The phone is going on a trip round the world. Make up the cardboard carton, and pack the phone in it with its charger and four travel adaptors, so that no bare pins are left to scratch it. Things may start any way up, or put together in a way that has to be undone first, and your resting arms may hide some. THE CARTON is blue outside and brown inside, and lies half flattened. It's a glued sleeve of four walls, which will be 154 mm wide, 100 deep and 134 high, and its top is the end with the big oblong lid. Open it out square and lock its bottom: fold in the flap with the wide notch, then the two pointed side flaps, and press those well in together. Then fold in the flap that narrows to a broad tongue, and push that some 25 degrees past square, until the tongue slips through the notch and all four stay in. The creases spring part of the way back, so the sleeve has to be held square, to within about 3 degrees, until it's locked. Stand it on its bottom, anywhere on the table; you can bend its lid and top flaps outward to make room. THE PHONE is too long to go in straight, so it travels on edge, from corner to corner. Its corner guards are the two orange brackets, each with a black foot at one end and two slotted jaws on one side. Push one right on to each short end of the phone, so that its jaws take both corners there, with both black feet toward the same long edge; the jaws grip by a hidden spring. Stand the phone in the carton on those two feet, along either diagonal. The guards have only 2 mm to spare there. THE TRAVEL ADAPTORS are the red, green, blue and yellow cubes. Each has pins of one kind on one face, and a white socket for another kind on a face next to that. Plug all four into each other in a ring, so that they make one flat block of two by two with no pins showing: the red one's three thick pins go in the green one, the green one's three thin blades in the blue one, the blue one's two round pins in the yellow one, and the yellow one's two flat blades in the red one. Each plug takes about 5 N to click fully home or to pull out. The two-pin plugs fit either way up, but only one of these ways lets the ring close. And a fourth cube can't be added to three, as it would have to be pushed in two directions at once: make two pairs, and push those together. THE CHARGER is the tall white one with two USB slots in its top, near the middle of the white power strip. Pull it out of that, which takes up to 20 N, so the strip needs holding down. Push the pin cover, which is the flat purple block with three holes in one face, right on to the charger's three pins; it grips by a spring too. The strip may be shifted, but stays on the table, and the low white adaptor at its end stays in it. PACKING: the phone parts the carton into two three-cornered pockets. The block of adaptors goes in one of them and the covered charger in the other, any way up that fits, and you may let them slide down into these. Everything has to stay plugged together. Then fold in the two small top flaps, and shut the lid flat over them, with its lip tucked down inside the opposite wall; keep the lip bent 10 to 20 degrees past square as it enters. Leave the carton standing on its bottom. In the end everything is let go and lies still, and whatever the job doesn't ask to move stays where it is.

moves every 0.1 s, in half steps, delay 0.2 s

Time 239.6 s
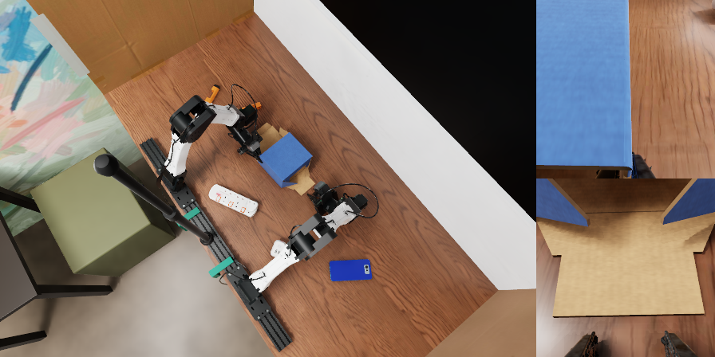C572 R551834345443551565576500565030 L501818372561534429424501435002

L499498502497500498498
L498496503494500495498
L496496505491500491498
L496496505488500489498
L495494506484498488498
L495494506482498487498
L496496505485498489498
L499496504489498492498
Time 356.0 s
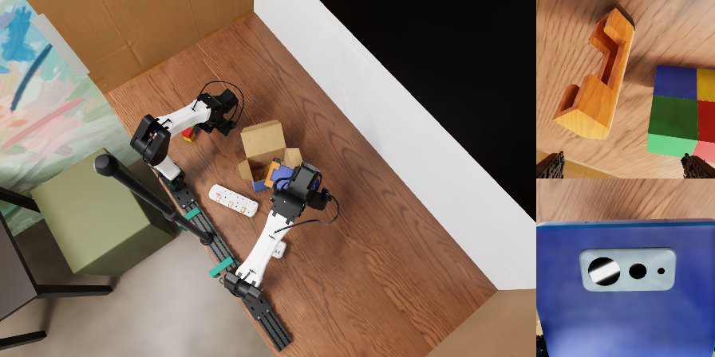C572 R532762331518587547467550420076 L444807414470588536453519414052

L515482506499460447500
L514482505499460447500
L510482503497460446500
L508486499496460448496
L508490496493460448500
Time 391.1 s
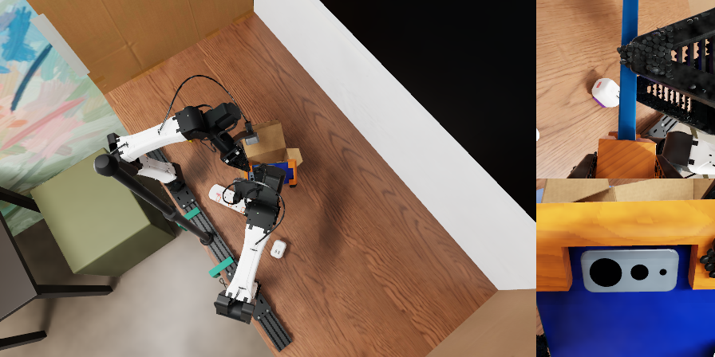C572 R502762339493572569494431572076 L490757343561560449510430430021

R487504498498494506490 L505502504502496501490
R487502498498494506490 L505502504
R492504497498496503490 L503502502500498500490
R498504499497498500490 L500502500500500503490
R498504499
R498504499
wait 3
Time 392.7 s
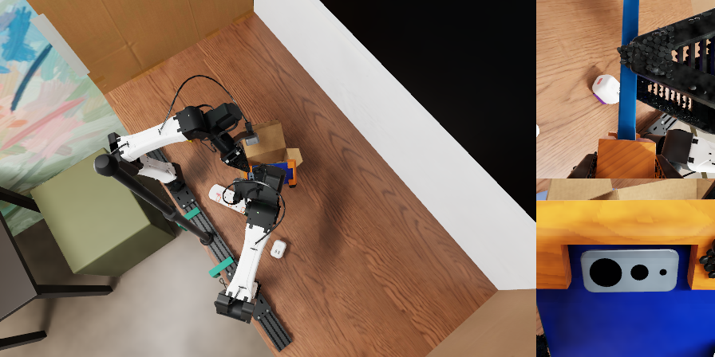C572 R502762339492573568494431572076 L490757342560561448511429430024

R522496496499510494490 L495506506
R528496496500512493490 L497506508500496503500
R528496496500512493490 L495508506500496503500
R525498496500510493490 L478490521
R521498498500510493490 L459472537502496504500
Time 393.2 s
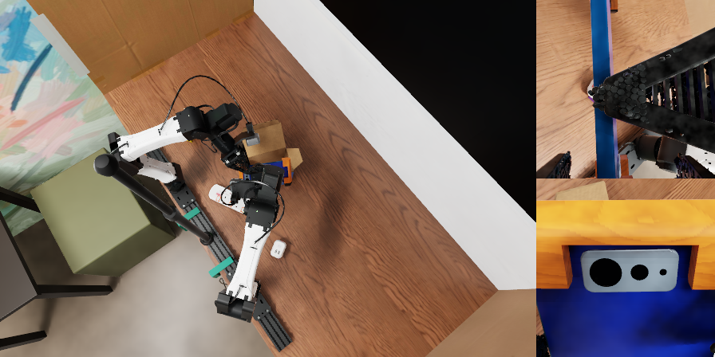C572 R498762340485572568492431572076 L490756342561559447508429430046

R514496498501506496490 L473466534
R520516490494512501490 L480458530507504487500
R527534483489518505490 L470464530503506492500
R539558474481528509490 L480472525503506492500
R540580465473532513490 L496480512507508487500
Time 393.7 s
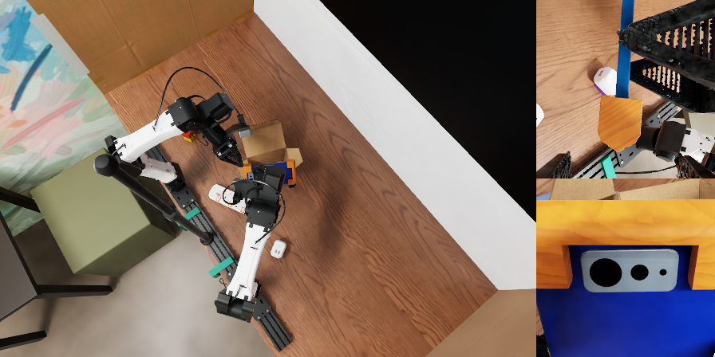C572 R502763339492573567494432573076 L483752347560562449516429432046

R533578467475528511490 L503492502505508489500
R533582467473528513490 L500496503502504494500
R535590466471530513490 L500498503
R531588468472528514490 L500498503
R532596466469530515490
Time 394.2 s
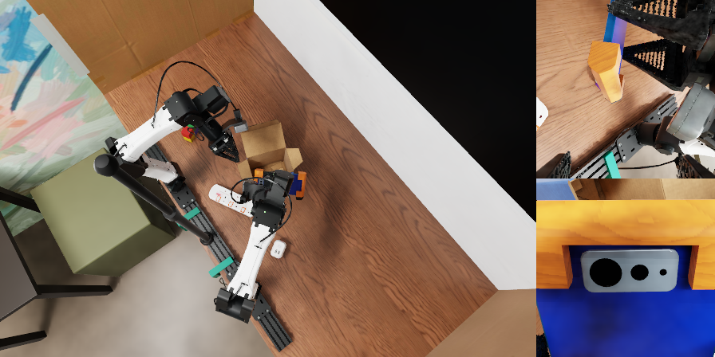C572 R511771335500580560510440579076 L481749349560561449512429430046

R534598463468532517490
R530590465469528515490
R531594463469528515490
R531596461469530515490
R527590463471528513490
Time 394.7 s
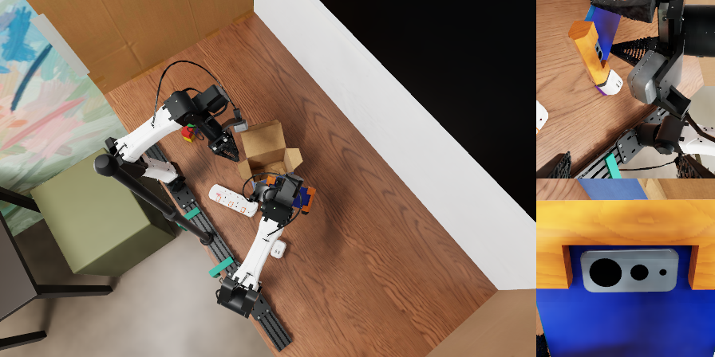C572 R519784330506588548529453583076 L481749349561560448510429430046

R528592461469530515490
R532594459469532515490
R527588460472528514490
R528592458471530513490
R529592460471530513490
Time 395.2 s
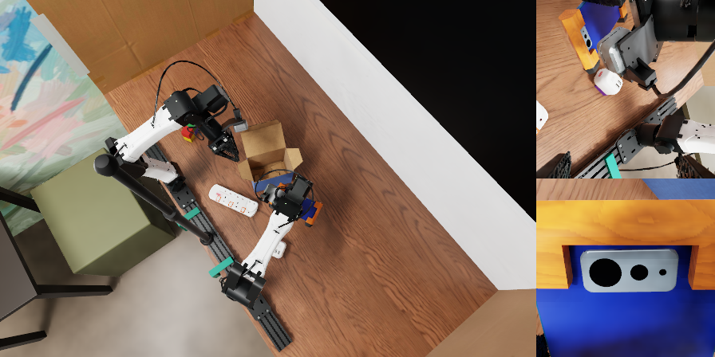C572 R527796325507594533547467582076 L481748349561560448510429430046

R525584462473528513490
R526588457471530513490
R527590456471532513490
R525584459473528513490
R527582460473530513490
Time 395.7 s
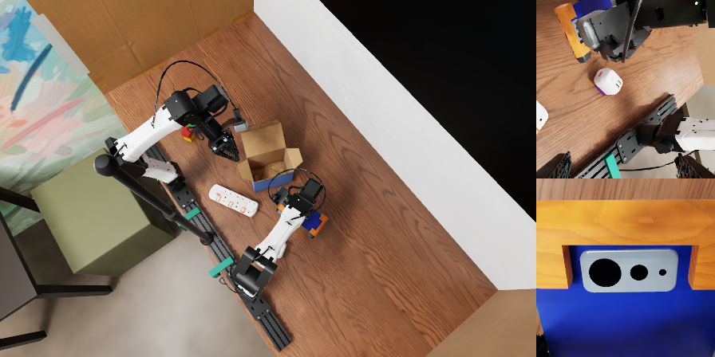C572 R534809320506598518562482576076 L481748349561560448510429430046

R529582460472532512490
R526572464475528511490
R518568476483520507490
R508562486490512503490
R499558492493506503490
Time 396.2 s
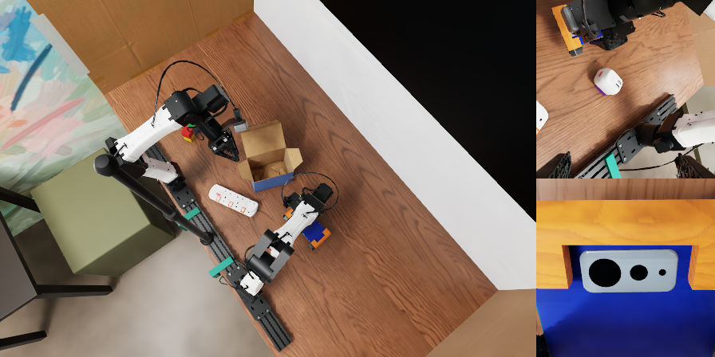C572 R541823313500600502576499565076 L481749349561560448510429430046

R486558482491504506490
R477552474489504509490
R476544472487502511490
R477536474489502509490
R479532475490502507490
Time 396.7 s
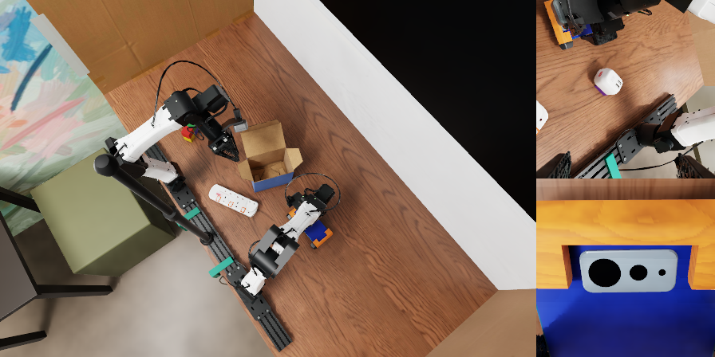C572 R544829316503600503578495562076 L481749349561560448510429430046

R479530475490502507490
R479530475490502507490
R479530475490502507520
R482524480493502507520
R489516487494500505517
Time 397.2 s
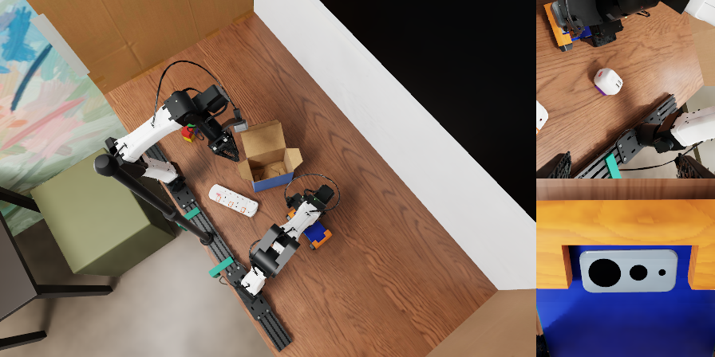C572 R543831314502600502578498562077 L481749349561560448510429430046

R491512491
R492508494
R494504495
R496472499
R496442499
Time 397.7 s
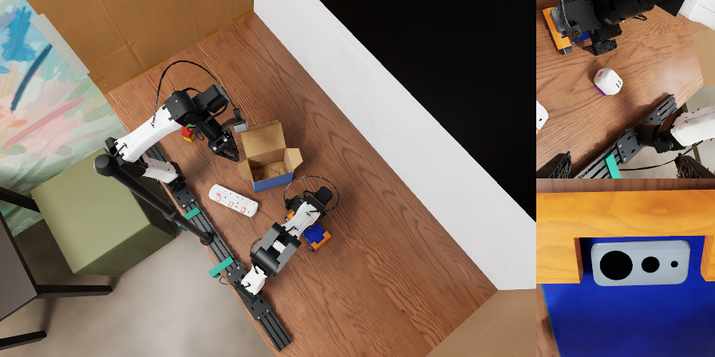C572 R542833312500600499579501562094 L481749349561560448511429430046

R504442508
R523430509514500495500
R532420501521502495500
R532426501521500495500
R536440501526498499500
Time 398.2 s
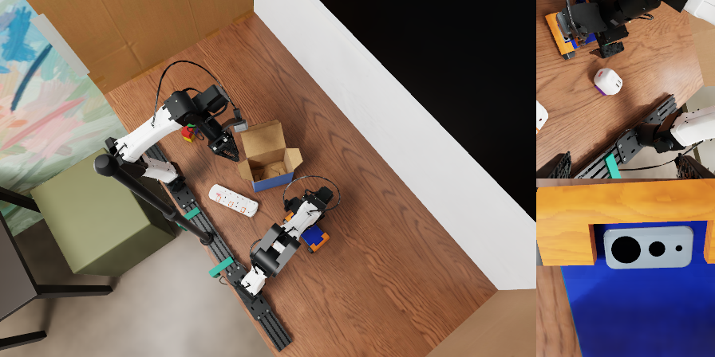C572 R540830309496600493579508561094 L481749349561560448511429430046

R531458498525496503500
R530464490524496505500
R525466493523494502500
R518466499522494501500
R514468501522494501500
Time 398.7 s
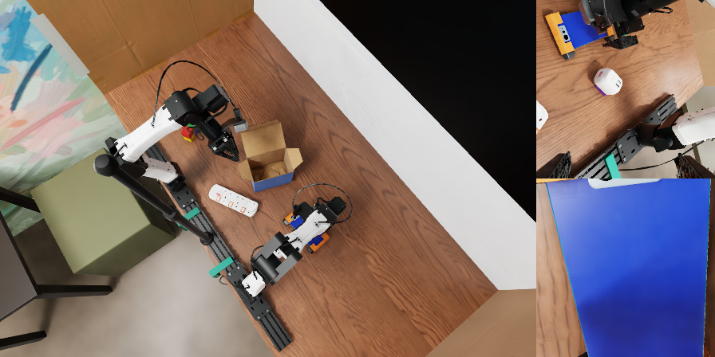C572 R546825304492600501581505558094 L481749349561560448511429430046

R513470499519494501500
R513472499517494500500
R510472500517494500500
R510472500516496499500
R508474503514496498500
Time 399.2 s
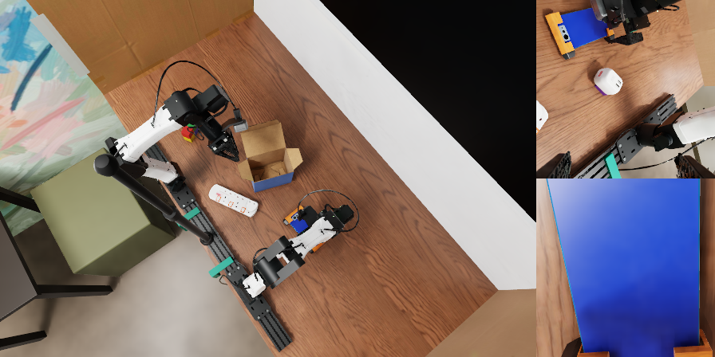C572 R549824301489599507581504558094 L481749349561560448511429430046

R503474507511496498500
R501474508511496498500
R501474508510496497500
R501474508510496497500
R501474508510496497500
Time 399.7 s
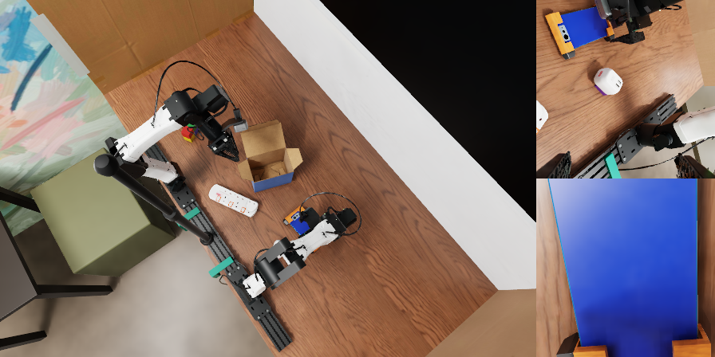C572 R550824300488599510581504559094 L481749349561560448511429430046

R503478507508498496500
R505482506507498497500
R502492504
R503496502
R505496504
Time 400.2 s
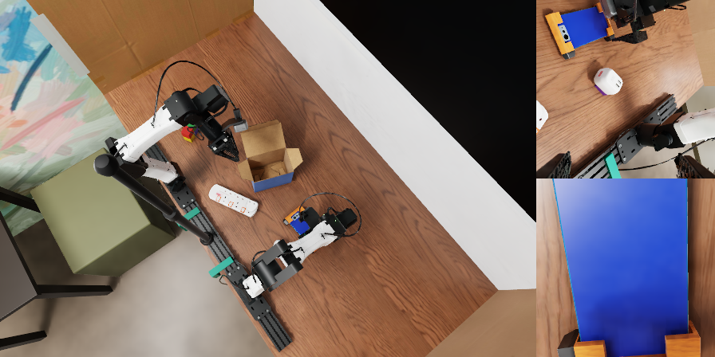C572 R550821301489598513580501560094 L481749349561560448511429430046

R505498504
R505498504
R503498502
R503498502
hold
hold
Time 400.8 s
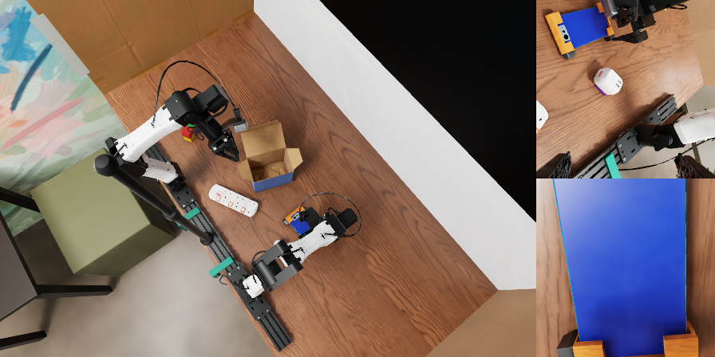C572 R550821301489598514580501560094 L481749349561560448511429430046

hold
hold
R497524500498494499500 L521514485507514500500
R493544503498488499500 L542530469513526502500
R489552502497486500500 L543532467515526503500
R477562494494488505500 L546536467518528503493
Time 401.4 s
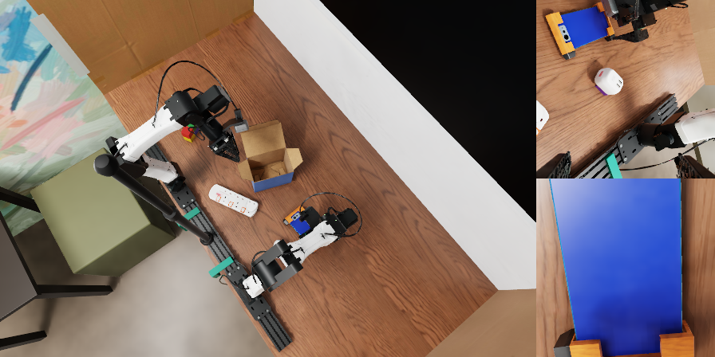C572 R551821302490598515579499561094 L483750349559561447509430429046

R475568494493492507500 L549536464522532501493
R473564493491494509500 L545528468520530500500
R472558494491494509500 L551524470524532495494
R475554494491494509500 L557518465524536490494
R475548494491496509500 L551512468523532489500
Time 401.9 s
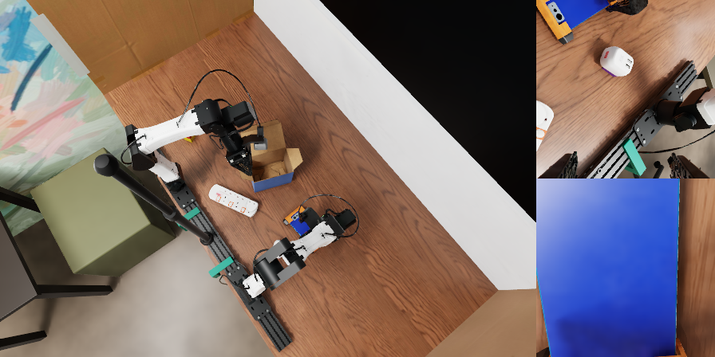C572 R552827303492598516577496563094 L492760341543569442499436424038

R476542492491496509500 L553518467521534491500
R476536492493496507500 L559520466524536490500
R479534492493496507500 L551514468520532490500
R477534491493496507500 L536514477517526493500
R479534492493496507500 L527504483514522491500
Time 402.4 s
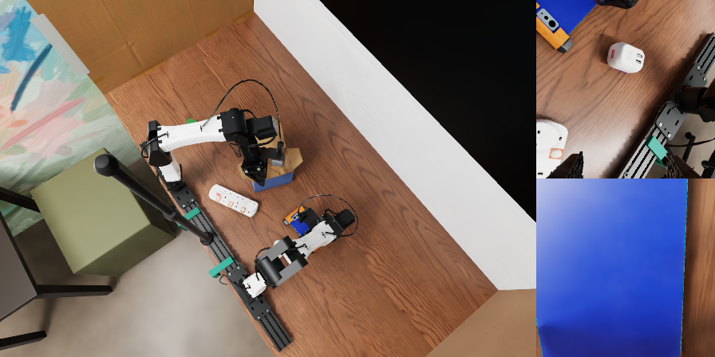C572 R552829303491598516577497564094 L503766334530575442482444419035

R481526491494498505500 L519494487511516488500
R491514496 L513492489507512490500
R497506498 L507488493506508492500
L507486493505506494500
L507488493503506492500
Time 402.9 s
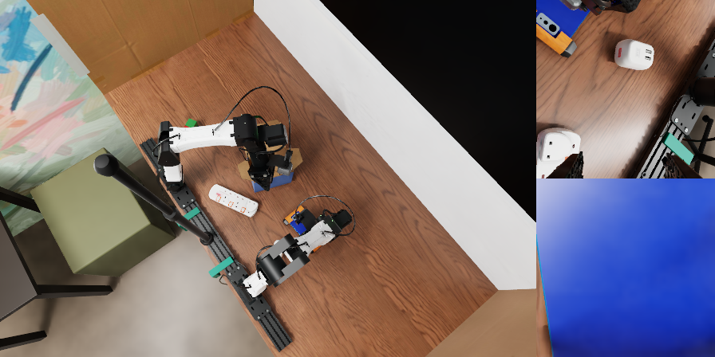C572 R549833302488598513576501565094 L507769332525579444475449418035

L507488493503506492500
R500500500500500500460 L505490494502504494500
R500500500500500500460 L505494496
R500500500500500500460 L503498500
R500500500499500502460 L503498500
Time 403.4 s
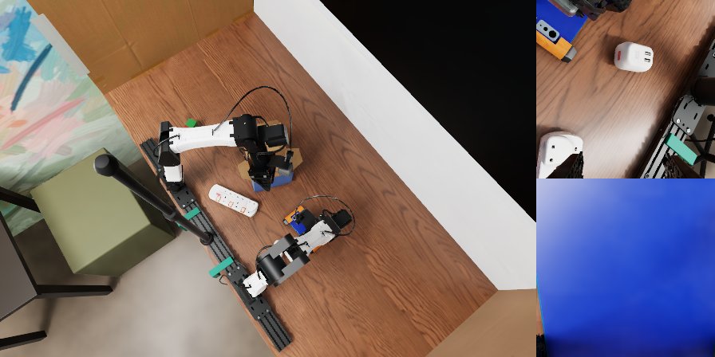C572 R549833302489599513576500565075 L507768331526579444472451418035

R500500500499500502460
R500472500
R503444500
R499422509507496493490
R506404526521492481490
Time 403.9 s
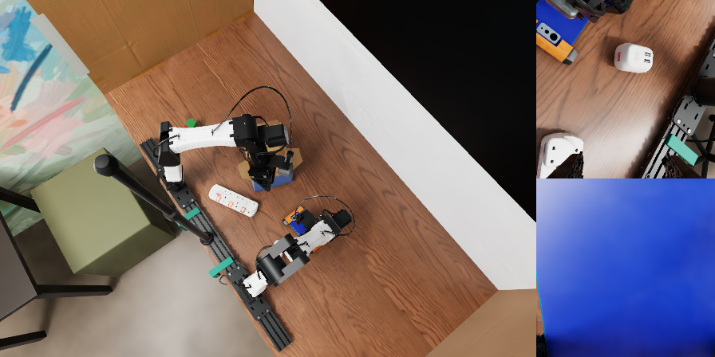C572 R548833302488599512576501565075 L507768331526579444471451418035

R495394538536484471490
R476394540542478469490
R459408537544474470490
R453416538544474473490
R453418538544472473490
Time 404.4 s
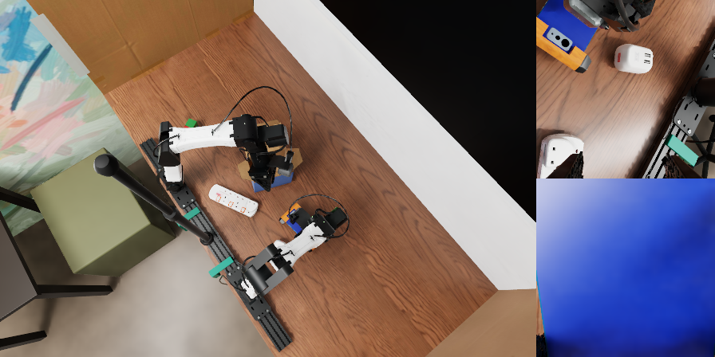C572 R544820303496598520571489570076 L507768331527579444471451418035

R452416539547472472490
R452414539547472472490
R449414537547470472490
R449414537547470472490
R447414536546470474490
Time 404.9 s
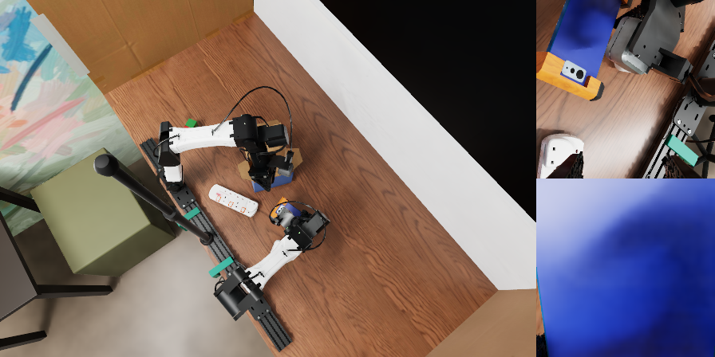C572 R535809308509590543554459574076 L507768331527579444471451418035

R445414534546470474490
R445416534544470473490
R460434525534478480490
R464438523532480483490
R468442521529482484490
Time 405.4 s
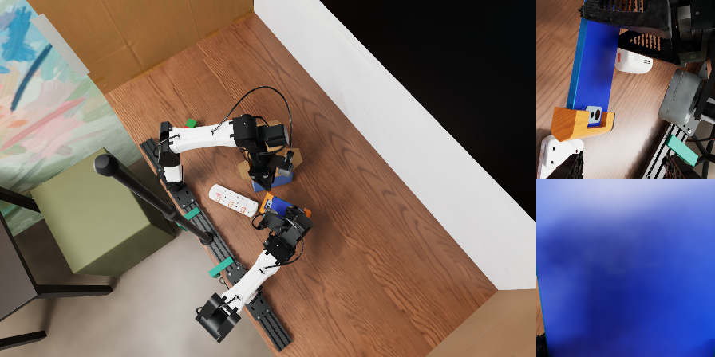C572 R527798313515575564533435568076 L507768331527579444471451418035

R463438520530482482490
R471444516527484487490
R476450512524486488490
R479454512523488489490
R476452512521488488490
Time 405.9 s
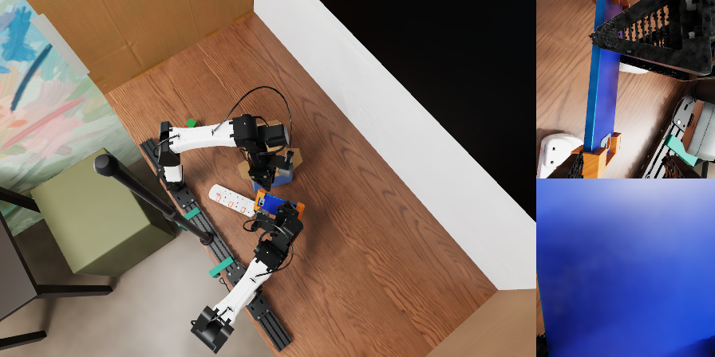C572 R521791317514564576520423561076 L507768331527579444471451418035

R477452511520488490490
R480452510520488490490
R483454510520490490490
R480454510520488490490
R483458507519490491490
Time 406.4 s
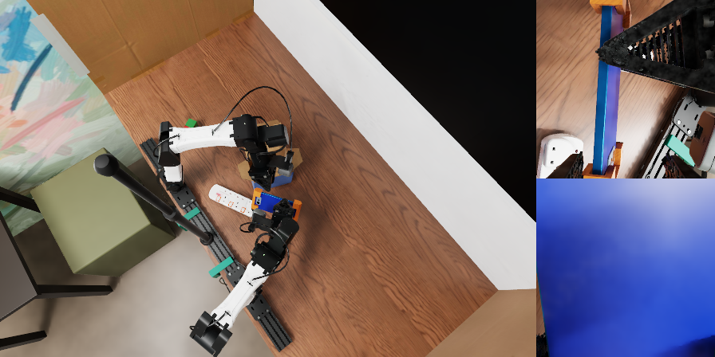C572 R519788318514558580513419557076 L507768331527579444471451418035

R486462505515492493490
R489466505514494495490
R491466506514494495490
R492466504512494497490
R492466504512494497490
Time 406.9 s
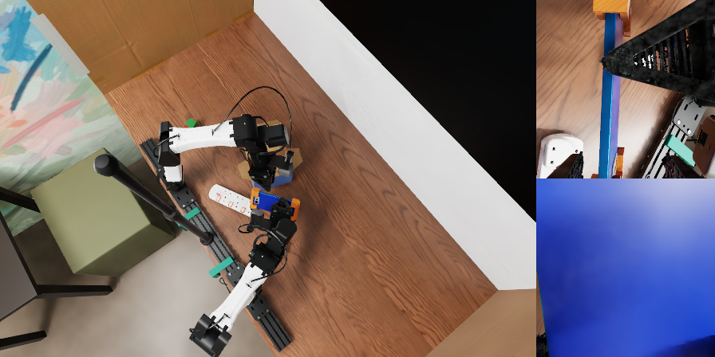C572 R518787319513556582510417555076 L507768331527579444471451418035

R493468503511496495490
R498476503508498496490
R500484503
R500490503
R502492501
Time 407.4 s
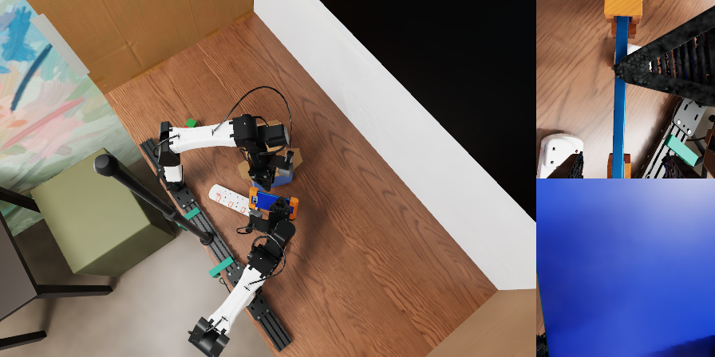C572 R516784319512552585508414551076 L507768331527579444471451418035

R502492501
R502492501
R502492501
R502492501
R502492501
R502492501
R502496501
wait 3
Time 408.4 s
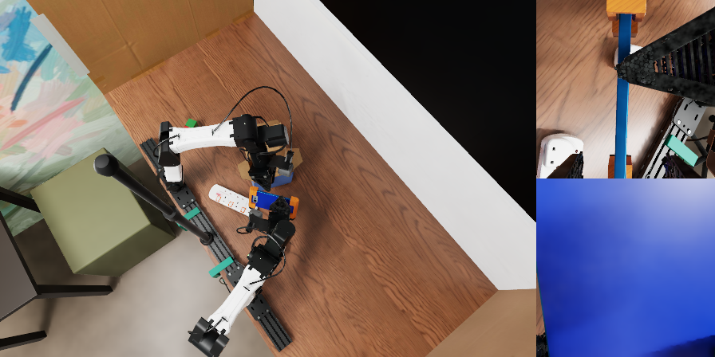C572 R517783319512551585507414550076 L507768331527579444471451418035

L504520488500502503500
L510540475499502504500
L507554470500500507500
L503560472499498512500
L500550480500496510500
L499540484500496510500
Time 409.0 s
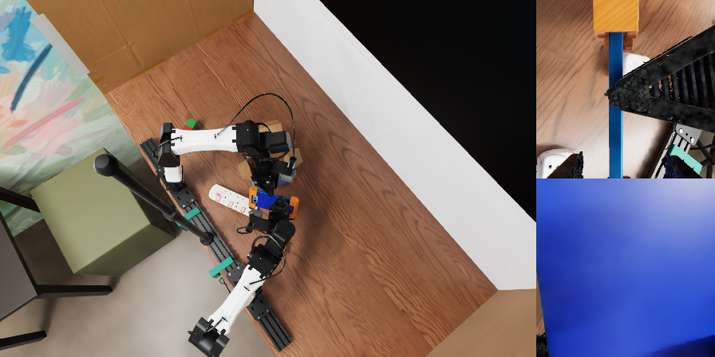C572 R517783319512551585507414550076 L510771327528578443468452418034

L495530494501496508500
L494522498501498508500
L493518503501498506500
L493516503
L493516503
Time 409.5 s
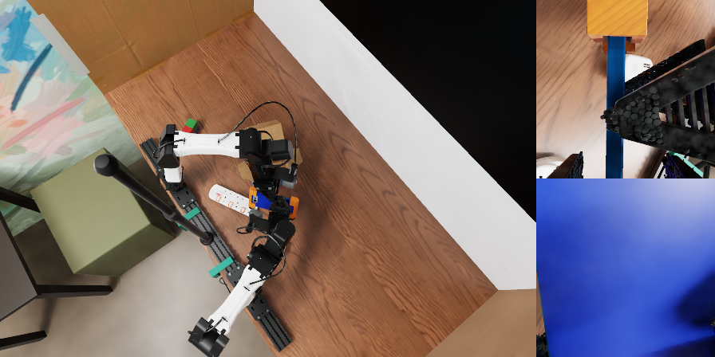C572 R517783319512551585507414550076 L511776324526578443470451418034

L493512503
L495508504
L496506502
L496504502
hold
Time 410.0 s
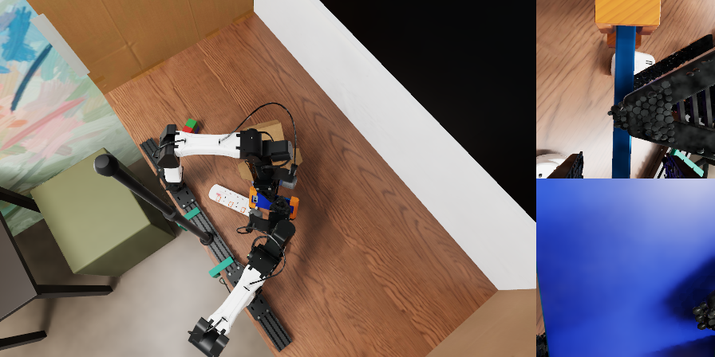C572 R517783319512551585507414550076 L511778324525578443471450418034

L500496500500500500465
L500496500500500500465
L500496500500500500490
L500496500500500500493
L500496500500500500493
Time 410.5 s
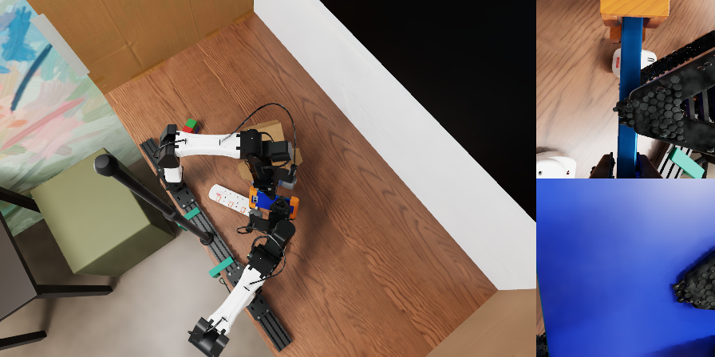C572 R517783319512551585507414550076 L510778324524579444472450418007

L500496500500500500493
R500500500500500500520 L502496501
R500500500500500500520 L502496501
R500500500500500500517 L503496500
R498508496 L505492496
R498510496 L504490495
